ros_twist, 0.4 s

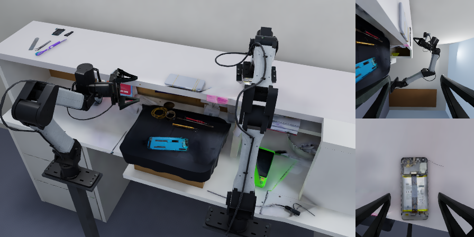R 485 -241 383, 43 11 -89, 25 -97 0, 97. L 281 164 386, 36 -93 -1, 2 0 100, 98. Camera -612 -325 1144, 70 25 -67, 34 -94 0

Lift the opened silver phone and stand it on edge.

right_twist: {linear: {x: 0.003, y: -0.001, z: -0.046}, angular: {x: 0.00, y: 0.01, z: 0.00}}
right_gripper: {position: 0.098}
left_twist: {linear: {x: 0.000, y: 0.000, z: 0.000}, angular: {x: 0.00, y: 0.00, z: 0.00}}
left_gripper: {position: 0.098}
